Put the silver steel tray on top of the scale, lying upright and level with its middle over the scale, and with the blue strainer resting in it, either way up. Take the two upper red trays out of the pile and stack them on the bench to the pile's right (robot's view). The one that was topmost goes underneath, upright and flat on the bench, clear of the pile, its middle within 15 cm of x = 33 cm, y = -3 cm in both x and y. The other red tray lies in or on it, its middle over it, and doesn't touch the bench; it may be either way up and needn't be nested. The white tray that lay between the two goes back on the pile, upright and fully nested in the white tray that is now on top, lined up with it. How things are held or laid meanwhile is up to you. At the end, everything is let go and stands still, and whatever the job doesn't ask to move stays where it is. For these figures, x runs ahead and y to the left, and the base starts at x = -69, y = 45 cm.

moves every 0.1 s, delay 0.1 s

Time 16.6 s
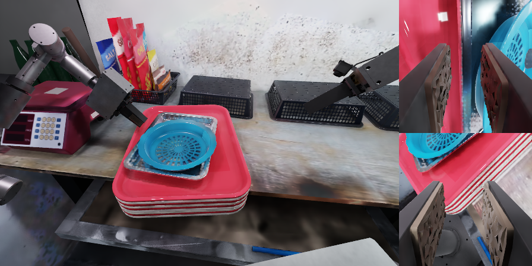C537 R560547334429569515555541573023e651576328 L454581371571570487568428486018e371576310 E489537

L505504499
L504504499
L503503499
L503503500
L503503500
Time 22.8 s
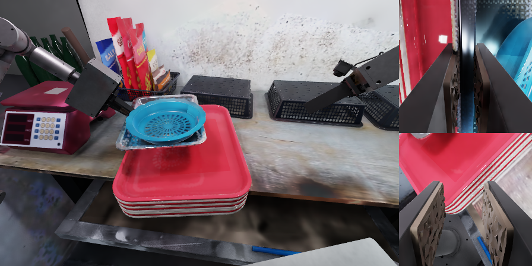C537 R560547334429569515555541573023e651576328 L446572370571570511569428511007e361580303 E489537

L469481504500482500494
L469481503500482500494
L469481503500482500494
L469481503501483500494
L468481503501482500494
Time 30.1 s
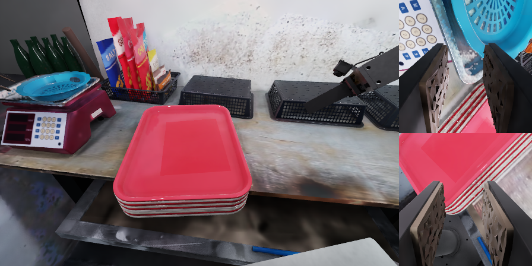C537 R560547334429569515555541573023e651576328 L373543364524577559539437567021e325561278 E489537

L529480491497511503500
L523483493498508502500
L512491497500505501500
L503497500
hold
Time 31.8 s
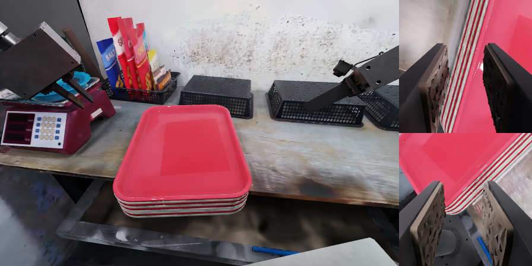C537 R560547334429569515555541573023e651576328 L431560353535590526588459525021e336537295 E489537

L541545474492518506500e513477510
L532542476492514505500e513478509
L524536478493511504500e512481507
L517530481494508503500e510484505
L511522486495506502500e507488503
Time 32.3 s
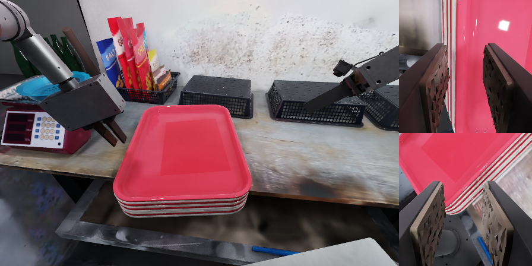C537 R559547334429569515555541573023e651576328 L447581340531595505595469506021e341527300 E489537

L505512493497503501500e504493502
L502504498e501498500
hold
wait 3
R498501500499501500500e499500500
R492505501496502500500e498499503
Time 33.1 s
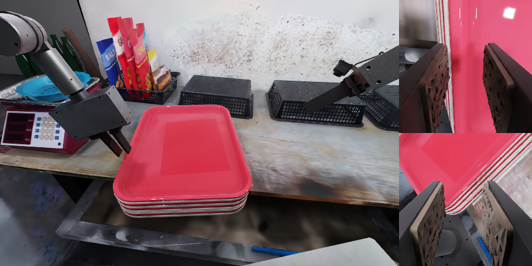C537 R559547334429569515555541573023e651576328 L448584338530595501595470504021e343525301 E489537

R484509502492503499500e497497505
R477513502489505497500e496493509
R473518503486506496500e495491511
R471523504485508496500e494492510
R470528504484510495500e495491511
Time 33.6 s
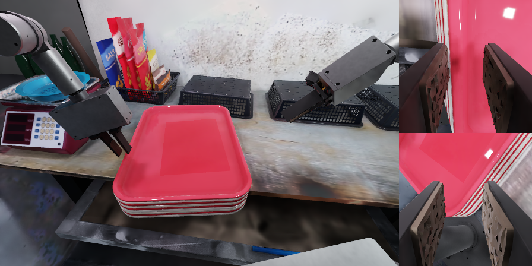C537 R547556335433574505564554555023e649573332 L448584338530595501595470504021e343525300 E489537

R471531505484511493500e495488512
R474533506485513492500e495486512
R477535507486514492500e496487511
R481534508488513493500e496488509
R486531508490512493500e497489508
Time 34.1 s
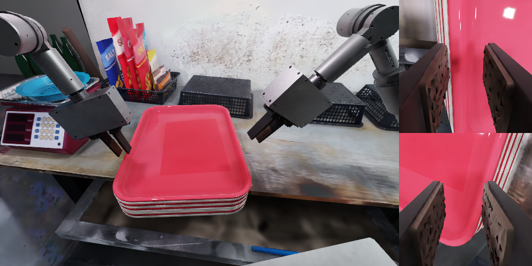C537 R533574339444583498581555520023e647567338 L448584338530595501595470505021e343525300 E489537

R490528507492511494500e498490506
R494521506495508495500e499492504
R497512504497505497500e499495503
R499504502e499499501
R500501500
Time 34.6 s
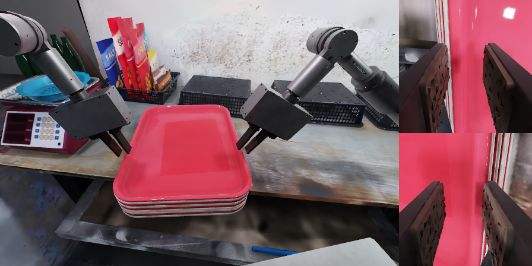C537 R531583342450587497586550505023e646564340 L448584338530595501595470504021e343525300 E489537

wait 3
R499500500 L500501500
R499501500 L501502500
R499502500 L502502500
R498502500e493510501 L501502500
R498502500e492512501 L501502500
R498502499 L501502500
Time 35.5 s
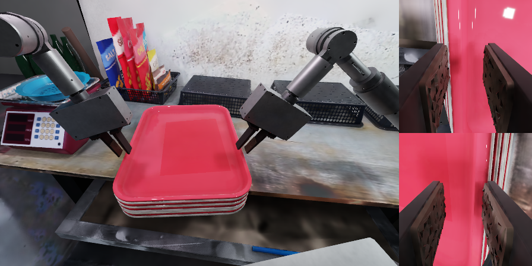C537 R530584342450587498586550504023e645565340 L448584338530595502595470505021e343525301 E489537

R499502500 L502502500
R499502500 L502502500
R498502500 L501502500
R498502500e493510500 L501502500
R499502500e492511500 L501502500
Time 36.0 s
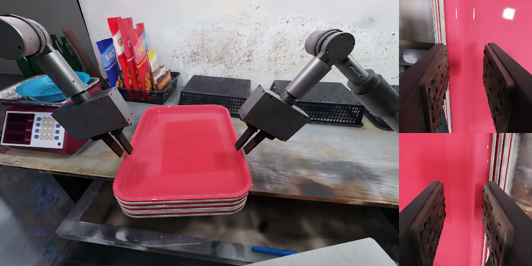C537 R530585342450587498587550504023e644567340 L449585338530595502595470504021e344525301 E489537

R498502499 L501502500
R498502499 L501502500
R499502500 L501502500
R499502500 L501503500
R499502500 L500503500
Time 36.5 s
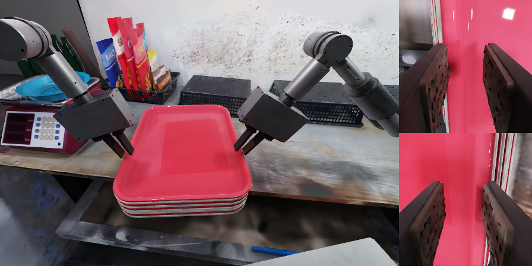C537 R529585342450587498587550504023e642570340 L450586338530595502595470504021e344525301 E489537

R498502500e494509500 L500503500
R498502500e493510500 L501502500
R498502499 L501502500
R499502500 L500503500
R499502500 L500503500
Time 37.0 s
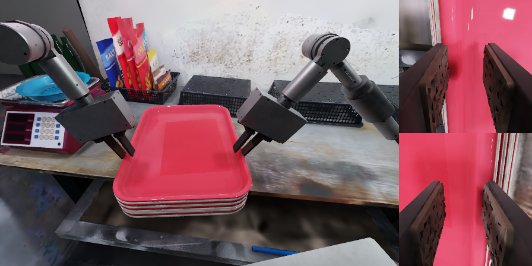C537 R529586342450587498586550504023e640572340 L450587338530595502595470504021e344525301 E489537

R500500500 L500500500
R500500500 L500500500
R500500500
R501499500
L499500500
hold
R501499500 L498498500
R503497500 L497496499
R504497500 L496496499
R504500500 L496498499
R504502500 L497500500
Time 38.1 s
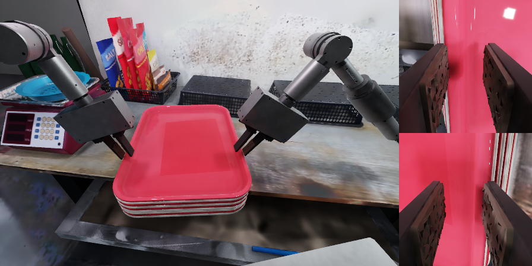C537 R530586342450586497586550504023e641573339 L449586338530595502595469505021e343525301 E489537

R504502501 L497501500
R504502501e501506497 L497500500
R503502500e500506497 L498500500
R501502500 L499501500
R499503500 L500502500
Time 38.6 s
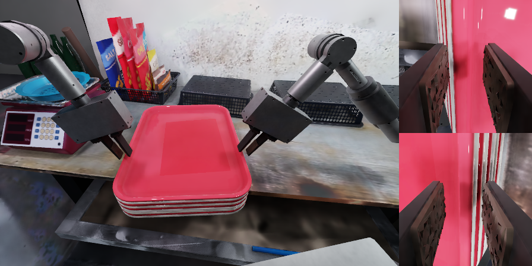C537 R532586343450587498587550504023e643574338 L448587338530595502595470505021e343525300 E489537

R499503500 L500502500
R499502500
R498502500 L500501500
R499502500 L500502500
R499502500 L500502500
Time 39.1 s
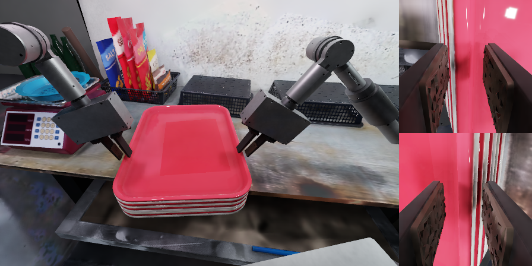C537 R531587343450587498587550504023e642574338 L448587338530595502595470505021e342526300 E489537

R499502500 L500502500
R499502500
R499502500 L500501500
R499502499 L500502500
R499502499 L500502500
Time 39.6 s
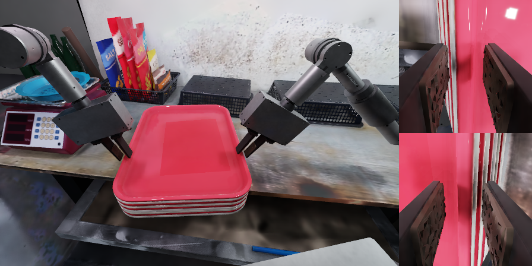C537 R531588343450587498586550504023e642575337 L448588338530595502595470505021e342526300 E489537

R498502500 L501502500
hold
R500501500500500500478 L500500500500501500479
R500500500500500500478 L499500500500501500479
R500500500500500500492 L500500500500500500492
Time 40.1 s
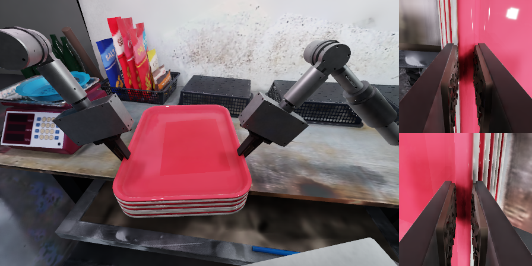C537 R531589342450587498587550504009e642575338 L448589338530595502595470504009e343526300 E489537

R500500500500500500492 L500500500500500500492
R500500500500500500492 L500500500500500500492
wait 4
R500492500 L501492500
R501483500 L501483500
R513477499 L513478499
R525475499 L525475499
R534475499 L535474498
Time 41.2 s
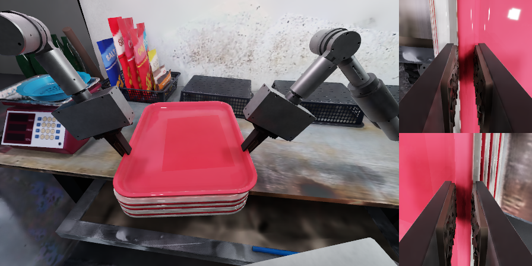C537 R536581342450587497587550503009e645571337 L453581337530595501595470504009e348523303 E489537

R540475498 L541474498
R541475499 L542474498
R541475499 L542474497
R542475498 L543474497
R542475498 L543474497
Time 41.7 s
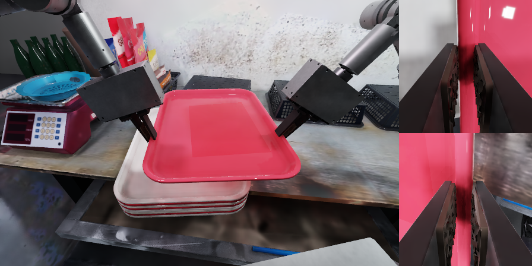C537 R558567340450587497587550503009e658564328 L475567336530595501595470504009e366515312 E489537

R541476498 L542474497
R541476498 L542474497
R529485499 L530483498
R517494499 L518493498
R513496499 L514496498
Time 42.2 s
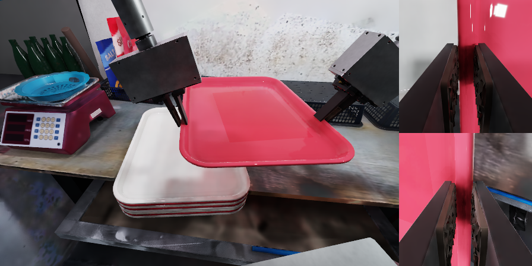C537 R575557339450587498587550503009e667560319 L492557335530595501595470504009e384508315 E489537

R512497499 L513496499
R513500499 L513499499
R513502499 L513502499
R513503499 L514503499
R510503500 L511502499
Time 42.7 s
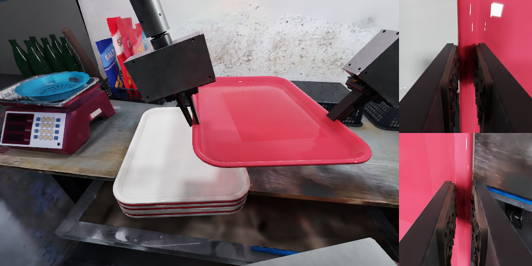C537 R582557339451587498587549503009e668562316 L499557335530595501595470504009e390507316 E489537

R510504500 L510504499
R512506500 L511506500
R512507499 L512507499
R509505499 L510505499
R509505499 L509505499
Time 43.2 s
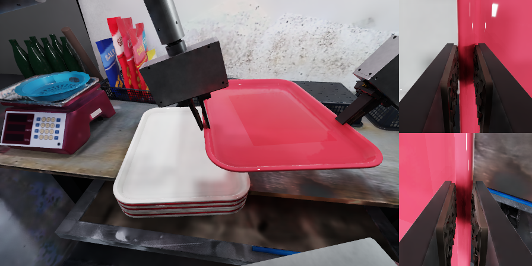C537 R588559338450587497587550503009e669567312 L505559334530595501595470504009e395507316 E489537

R511507500 L511506499
R512507500 L512507500
R509505499 L510505499
R509505499 L510505499
R511507500 L511507500
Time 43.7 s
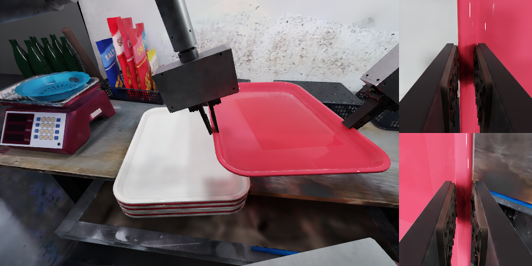C537 R593562338450587498587550503009e669572309 L511562334530595501595470504009e400508317 E489537

R512507500 L512507499
R509505499 L509505499
R509505499 L510505499
R511507499 L512506500
R512507499 L512507499
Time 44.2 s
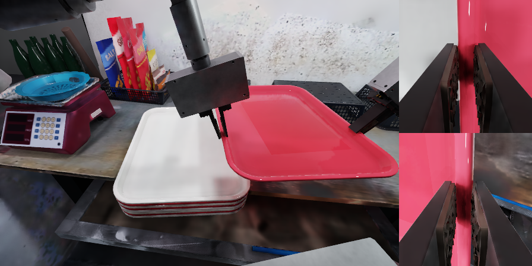C537 R599566338451587498587550503009e669576305 L516566334530595501595470504009e405509317 E489537

R509505500 L509505499
R509506500 L509505500
R511507499 L512506500
R512507499 L513507499
R510505500 L510506499
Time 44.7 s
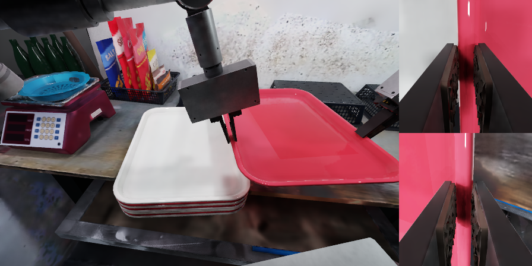C537 R605569338451587498587549503009e669580301 L522569334530595501595470504009e411510317 E489537

R509505500e505501487 L509505499
R511506499e506500484 L511506499
R512507499 L513506499
R509506500 L510505500
R509506499 L509506499
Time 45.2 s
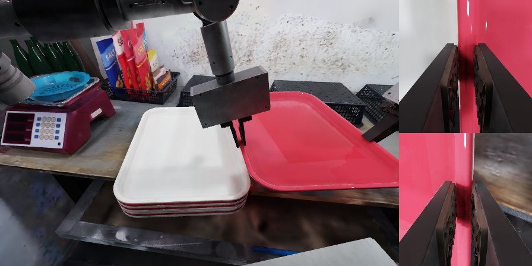C537 R611572337451587498587549503009e670581295 L528572333530595501595470504009e416511316 E489537

R511506499e505500485 L511506499
R512506499e507498483 L513506499
R510505499 L510505499
R509506499 L510505499
R511507500 L512507499
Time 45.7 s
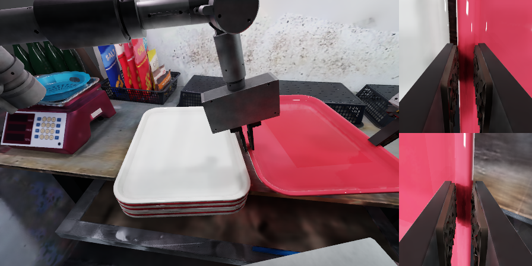C537 R616575337451587498587549503009e672582289 L533575333530595501595470504009e422512315 E489537

R512507500 L512507499
R509505499e506496485 L510505499
R509505499e507495484 L510505499
R511507499 L511507500
R511508499 L512508500
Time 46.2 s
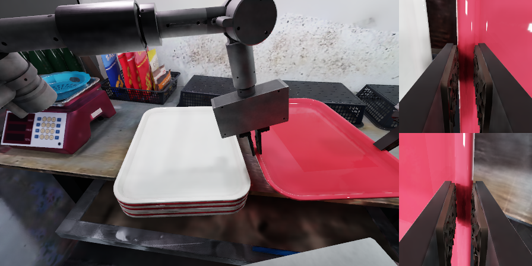C537 R622578337451587498587549503009e673582283 L539579332530595501595470504009e427514314 E489537

R509506500 L509506499
R509507499e504498487 L509506499
R510508499e504497485 L510508499
R510509499 L511509499
R508507499 L509507500
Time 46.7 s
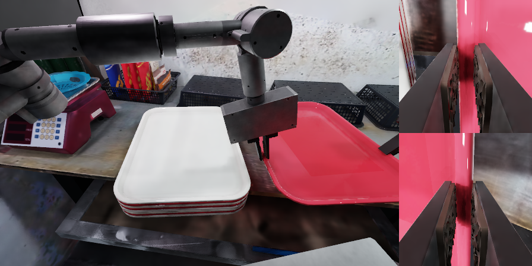C537 R627583336451587497587549503009e673582278 L544583332530595501595470504009e433516313 E489537

R508507499 L508507500
R509509500 L510509499
R509510500e502499487 L510510499
R507508499e503497488 L508507499
R508508499 L508507499
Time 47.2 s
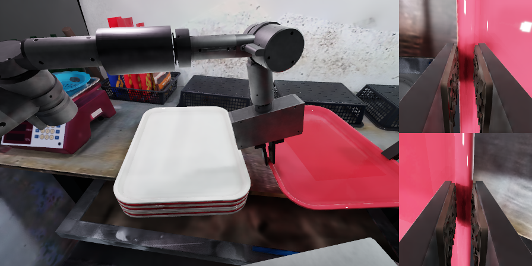C537 R632587336451587497587549503009e673583273 L549587332530595501595470504009e438519311 E489537

R509509499 L509509500
R509509499 L510510500
R508508500 L508508499
R508508500 L508508499
R509509499 L510509499
